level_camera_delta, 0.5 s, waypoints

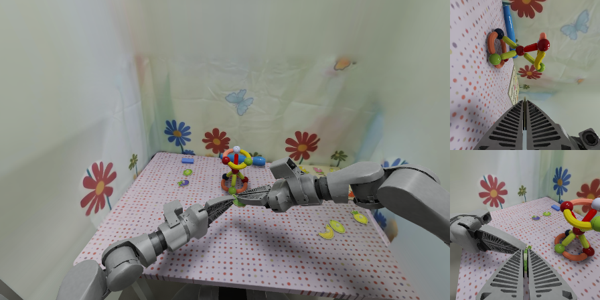R 55 453 419, -74 55 39, 51 8 86, 7. L 20 471 424, 77 8 63, 7 -100 5, 3. Base. Camera 587, 0 54 84, 100 0 0

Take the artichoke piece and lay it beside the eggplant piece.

R500500500500500500511 L500500500500500501497 B499500500
